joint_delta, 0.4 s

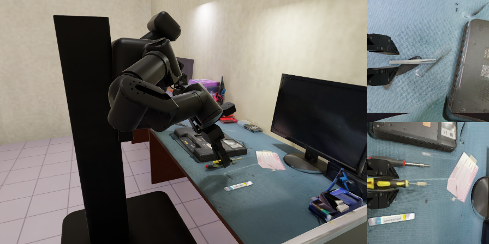R joints 67 -44 -41 -156 -96 51 -49, 214 -314 54, 42 1 -91, 0 -100 0, 23. L joints 65 91 48 -143 12 63 -59, 285 336 56, 2 -1 -100, -98 -18 -1, 26. Camera -247 -1026 500, 36 88 -32, 93 -38 0

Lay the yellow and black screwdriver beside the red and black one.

R492505506501501504500477 L501508500504513507504499
